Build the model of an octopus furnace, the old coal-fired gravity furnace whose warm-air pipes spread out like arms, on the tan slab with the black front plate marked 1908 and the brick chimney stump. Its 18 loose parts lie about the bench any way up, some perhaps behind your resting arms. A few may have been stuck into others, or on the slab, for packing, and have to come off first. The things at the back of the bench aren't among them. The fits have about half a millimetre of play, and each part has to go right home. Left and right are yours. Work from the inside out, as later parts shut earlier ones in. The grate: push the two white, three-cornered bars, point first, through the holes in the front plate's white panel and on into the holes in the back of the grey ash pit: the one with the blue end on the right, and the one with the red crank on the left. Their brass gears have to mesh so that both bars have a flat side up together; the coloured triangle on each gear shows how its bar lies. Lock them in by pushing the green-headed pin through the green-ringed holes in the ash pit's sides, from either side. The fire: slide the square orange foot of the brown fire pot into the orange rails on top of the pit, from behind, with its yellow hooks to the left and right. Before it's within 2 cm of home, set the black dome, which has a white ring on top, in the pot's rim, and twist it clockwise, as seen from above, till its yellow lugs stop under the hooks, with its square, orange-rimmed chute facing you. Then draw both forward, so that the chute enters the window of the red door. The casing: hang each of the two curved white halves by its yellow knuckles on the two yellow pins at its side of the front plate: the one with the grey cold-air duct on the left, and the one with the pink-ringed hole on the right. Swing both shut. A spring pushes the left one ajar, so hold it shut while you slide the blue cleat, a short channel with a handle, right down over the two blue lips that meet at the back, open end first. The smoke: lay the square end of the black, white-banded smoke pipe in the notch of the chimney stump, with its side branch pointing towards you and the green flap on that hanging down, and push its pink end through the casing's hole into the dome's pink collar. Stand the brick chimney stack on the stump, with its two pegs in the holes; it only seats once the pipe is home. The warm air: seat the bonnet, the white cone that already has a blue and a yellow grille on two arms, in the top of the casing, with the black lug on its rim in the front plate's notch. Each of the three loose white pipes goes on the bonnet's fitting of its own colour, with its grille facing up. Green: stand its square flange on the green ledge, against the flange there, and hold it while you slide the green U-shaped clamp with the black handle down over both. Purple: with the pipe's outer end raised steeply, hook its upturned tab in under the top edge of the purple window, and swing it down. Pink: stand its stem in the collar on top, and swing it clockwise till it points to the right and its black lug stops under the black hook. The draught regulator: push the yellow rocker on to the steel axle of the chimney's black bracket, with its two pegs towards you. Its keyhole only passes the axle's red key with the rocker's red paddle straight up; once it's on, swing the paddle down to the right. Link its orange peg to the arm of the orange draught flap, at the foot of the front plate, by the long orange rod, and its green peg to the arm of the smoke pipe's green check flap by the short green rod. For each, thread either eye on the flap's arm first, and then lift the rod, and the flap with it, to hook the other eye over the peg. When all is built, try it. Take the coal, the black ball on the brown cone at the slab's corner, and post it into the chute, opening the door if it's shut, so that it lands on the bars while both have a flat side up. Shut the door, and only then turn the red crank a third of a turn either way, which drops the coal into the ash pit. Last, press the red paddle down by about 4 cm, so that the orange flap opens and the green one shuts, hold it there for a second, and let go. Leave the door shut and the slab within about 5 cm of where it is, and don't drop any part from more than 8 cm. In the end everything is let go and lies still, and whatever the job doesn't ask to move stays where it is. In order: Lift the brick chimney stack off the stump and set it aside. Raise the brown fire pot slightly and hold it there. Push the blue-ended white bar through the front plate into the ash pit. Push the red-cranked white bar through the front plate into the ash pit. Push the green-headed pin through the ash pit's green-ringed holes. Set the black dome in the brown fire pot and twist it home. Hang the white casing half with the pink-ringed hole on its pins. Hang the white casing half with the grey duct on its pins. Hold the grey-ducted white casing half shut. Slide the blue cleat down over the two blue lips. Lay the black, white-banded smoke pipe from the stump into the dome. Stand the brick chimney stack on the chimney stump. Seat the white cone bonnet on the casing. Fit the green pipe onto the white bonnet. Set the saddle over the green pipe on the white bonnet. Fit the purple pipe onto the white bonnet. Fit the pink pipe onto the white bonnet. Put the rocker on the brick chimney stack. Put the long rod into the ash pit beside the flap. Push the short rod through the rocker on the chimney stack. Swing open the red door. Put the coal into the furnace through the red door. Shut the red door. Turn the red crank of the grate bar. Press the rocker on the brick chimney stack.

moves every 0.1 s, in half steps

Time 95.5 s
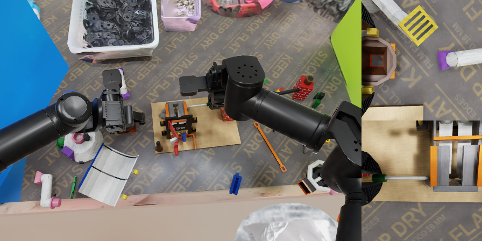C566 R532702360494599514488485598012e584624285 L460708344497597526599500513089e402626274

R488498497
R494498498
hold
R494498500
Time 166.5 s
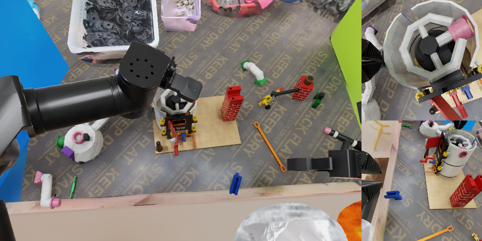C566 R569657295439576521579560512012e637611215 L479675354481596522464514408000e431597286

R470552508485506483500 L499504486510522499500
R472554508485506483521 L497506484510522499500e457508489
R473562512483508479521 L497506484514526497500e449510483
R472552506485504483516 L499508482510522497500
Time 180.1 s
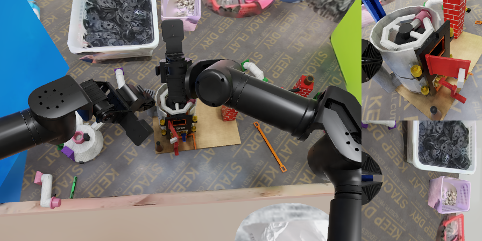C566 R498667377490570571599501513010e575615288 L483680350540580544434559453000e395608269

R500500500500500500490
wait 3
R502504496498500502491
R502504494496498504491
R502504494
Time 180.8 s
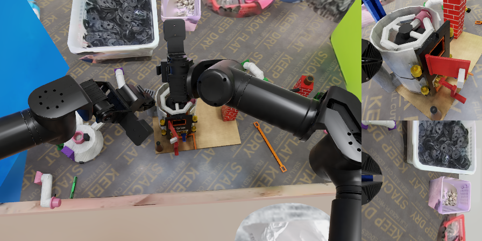C566 R499667377489570571599502513010e575615288 L483680350540580544434559453000e395608269

R500504494
R500510494
R500514494
R500518494
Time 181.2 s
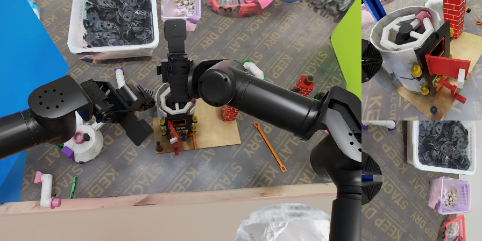C566 R499667377489570571599503513010e576615288 L483680351540580544434559453000e395608269

R500524494
R500528494
R500500500500500500490
hold
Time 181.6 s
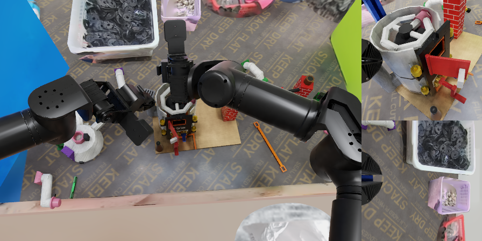C566 R499667377489569571599503513010e576615288 L483680350540580544434559453000e395608269

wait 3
R500500500
R500496498
hold
hold
R500498496500502502491
R500498494
R500500496
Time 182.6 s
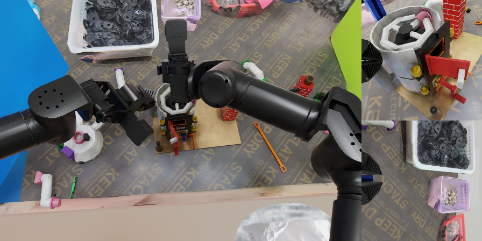C566 R499666377489569571599504512010e576615288 L483679351540580544434559453000e395608269

hold
R498506498
R498512498
R498516498
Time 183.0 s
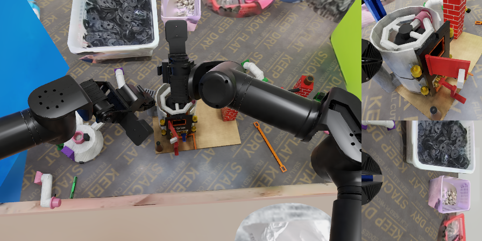C566 R499667377489569571599504512010e577616288 L483679351540580544434559453000e395608269

R498514496
R498516496
R498520496
R498522498
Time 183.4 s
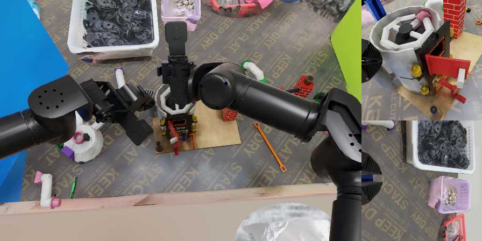C566 R499667377489569572599504512010e577616288 L483680350540580544434559453000e395608269

R500522498
R500500500500500500490
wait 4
R500502498
R500504496500500498491
R498504496
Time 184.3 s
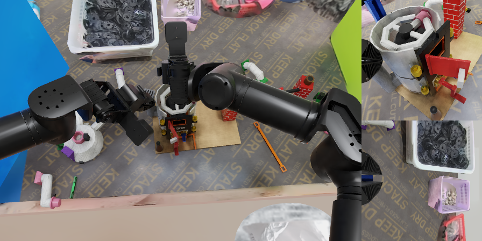C566 R499667377489569572599504512010e577616288 L483680350540580544434559453000e395608269

R498504496
R500508496
R500514496
R500518496
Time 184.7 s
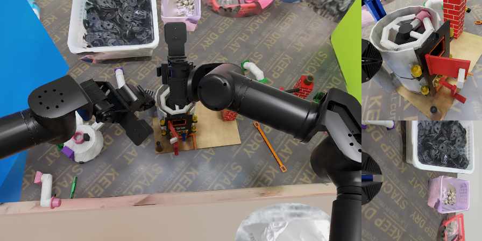C566 R499667377489568572599503512010e577616288 L483680350540580544434559453000e395608269

R500518498
R500500500500500500490
hold
hold
hold
R500498500
R500496498
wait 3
R500498496498500500490
R500502496
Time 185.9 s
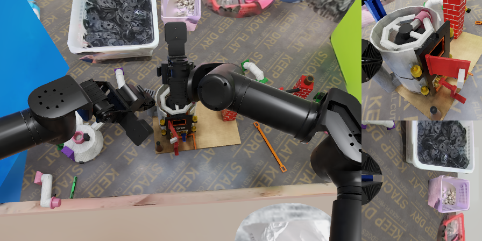C566 R499667377489568572599503512010e577616288 L483679351540580544434559453000e395608269

R500500500
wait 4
R498496498
R498494498
R498494498
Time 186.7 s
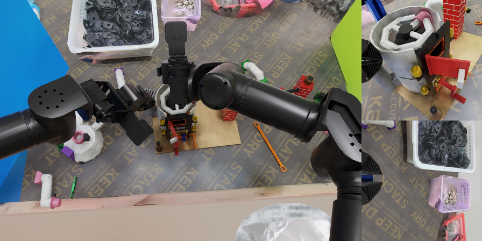C566 R499667376489569572599503512010e577616288 L483679351540580544434559453000e395608269

R498496500
R496496498
R496496498
R496496498
R496498498
R496504498
R496510498
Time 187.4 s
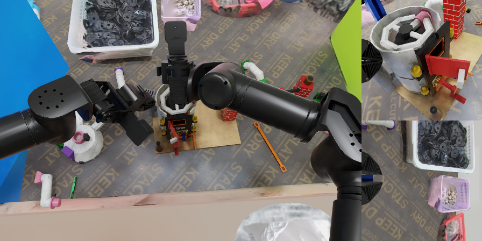C566 R499667376489569572599503511010e577616288 L483679351540580544434559453000e395608269

R498514498
R498514498
R498514498
R498516498
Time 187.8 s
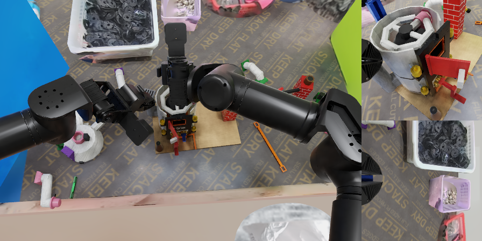C566 R499668376490569572599503511010e577617288 L483679351540580544434559453000e395608269

R498520498
R498522498
R498522498
R500500500
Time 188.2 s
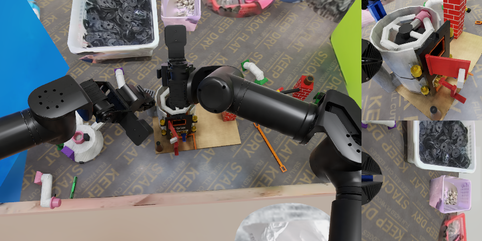C566 R499669376489568572599503511010e577617288 L483680350540580544434559453000e395608269

R500500500
hold
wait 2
R498502500502500498490
R498502500
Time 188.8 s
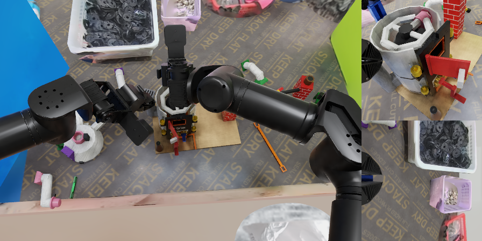C566 R499669376490569572599503512010e576617288 L483680350540580544434559453000e395608269

R498508500
R500510500
R500514500
R500514500
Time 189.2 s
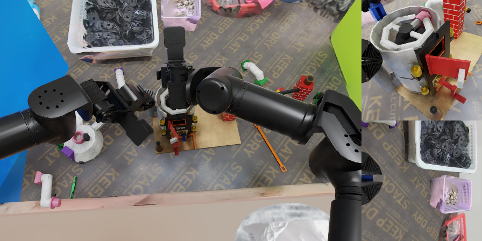C566 R499670376490568572599502512010e576618288 L483680350540580544434559453000e395608269

R500516500
R500500500
hold
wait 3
R500502500500500500516
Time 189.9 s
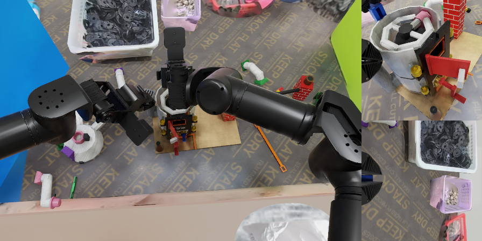C566 R499670376490568572599503512010e576618288 L483680350540580544434559453000e395608269

R500502500500500500516
R502500502500500500514
R504500502500500500506
R504500502
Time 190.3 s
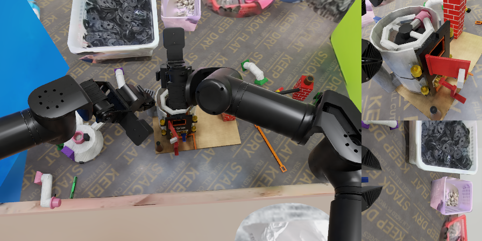C566 R498671376489569572599503512024e576618288 L483680350540580544434559453000e395608269

R504500502
hold
hold
R502492494
R503486486
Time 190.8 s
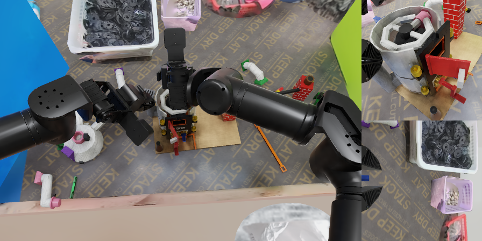C566 R499670375490569572599503512024e577618287 L483680350540580544434559453000e395608269

R504470472
R504458462
R498468474
R498486492
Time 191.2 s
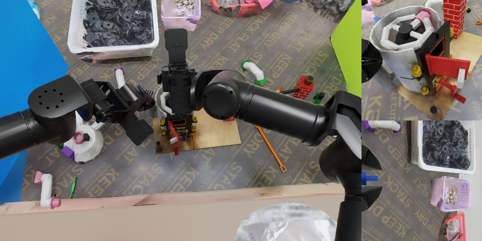C566 R499665370489569572599503512024e581616287 L483680350540580544434559453000e395608268

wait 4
L494500498
L488500499
L482500499
L478502499
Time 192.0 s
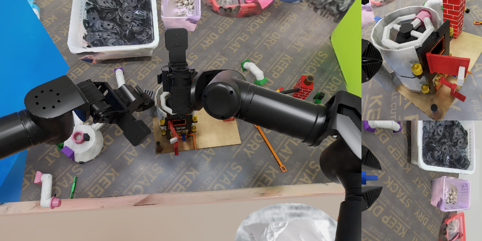C566 R500665370489568572599503512024e581616287 L482679350541580544434559453000e394608268

L478502499
L478502499
L482502499
L488502501
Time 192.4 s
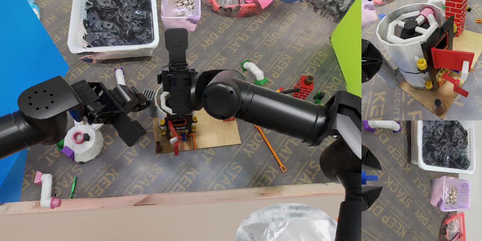C566 R500665370489568572599503512024e581616287 L479679350541580544435559453000e393608266

L492502501
L494502500
L494502500
L494502500
L494502500
hold
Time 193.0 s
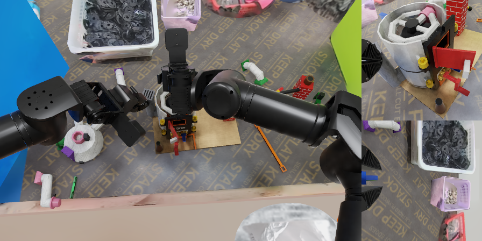C566 R500665370489568572599503512024e581616286 L479679350541580544434559453000e393608266

hold
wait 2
R521502491500504500500 L486504495494492500500
R545502481498508500500 L471508490488488501500
R563508476496508500521 L463508488486484499500
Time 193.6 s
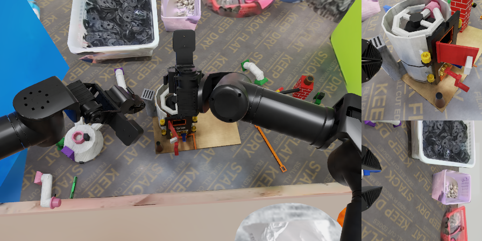C566 R504664368492569572600503509024e585616285 L476680349538582542436557448000e392609265

R566510474494508500521 L459508489486482499500
R568510472494510500516 L457510485484482499500
R539506482496504500506 L475506492490490499500
R539508482496504500500e531516484 L476504494490490499500
